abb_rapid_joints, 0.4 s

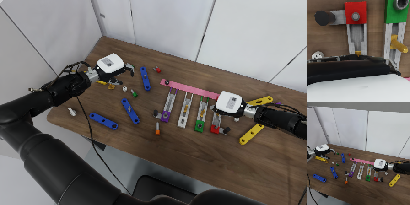R joints -74 -36 119 20 -26 -10 -31, 469 -91 27, 0 1 -100, 5 100 1, 0, tips -41 149 161, -40 162 160, -39 122 101, -55 121 97, -76 122 92. L joints -34 77 -61 9 10 -16 16, 447 353 134, 13 -34 -93, 73 -60 32, 47, tips 31 123 178, 29 188 176, 27 120 107, 46 120 106, 67 124 106. Camera 56 99 807, 42 13 -90, 31 -95 0
T_ROB_R: MoveAbsJ [-73.7,-36.0,119.3,20.3,-25.8,-10.3,-31.1], vmax, fine, tool0;
T_ROB_R: g_MoveTo 0.0;
T_ROB_R: Set_thumb [-41.2,148.9,161.4];
T_ROB_R: Set_index [-39.8,161.5,159.6];
T_ROB_R: Set_middle [-39.2,121.9,100.5];
T_ROB_R: Set_ring [-55.3,121.4,96.5];
T_ROB_R: Set_little [-76.0,121.6,91.6];
T_ROB_L: MoveAbsJ [-34.1,77.0,-61.2,8.9,10.2,-16.2,16.3], vmax, fine, tool0;
T_ROB_L: g_MoveTo 47.2;
T_ROB_L: Set_thumb [30.7,123.4,178.3];
T_ROB_L: Set_index [28.7,187.6,175.7];
T_ROB_L: Set_middle [27.4,120.3,106.9];
T_ROB_L: Set_ring [46.2,119.6,106.3];
T_ROB_L: Set_little [66.5,124.0,105.7];

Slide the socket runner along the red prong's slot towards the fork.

T_ROB_R: MoveAbsJ [-74.5,-33.8,121.4,24.8,-24.2,-12.7,-33.1], vmax, fine, tool0;
T_ROB_R: Set_thumb [-41.3,148.8,161.5];
T_ROB_R: Set_index [-39.7,161.2,159.5];
T_ROB_L: MoveAbsJ [-34.1,77.2,-61.2,9.0,10.3,-16.2,16.3], vmax, fine, tool0;
T_ROB_L: g_MoveTo 45.1;
T_ROB_L: Set_thumb [30.7,123.3,178.3];
T_ROB_L: Set_index [28.8,188.2,175.7];
